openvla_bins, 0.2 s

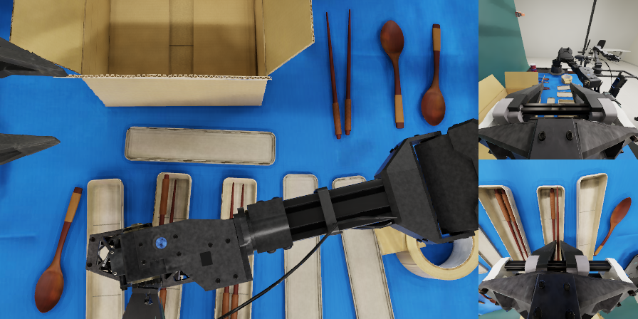R -115 136 617, -11 23 97, -99 -9 -9, 5. L -174 -50 399, 100 3 3, -2 97 -25, 61. Camera 681, 2 -21 -98

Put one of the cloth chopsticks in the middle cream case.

127 129 133 133 127 129 0 128 128 128 128 128 128 255
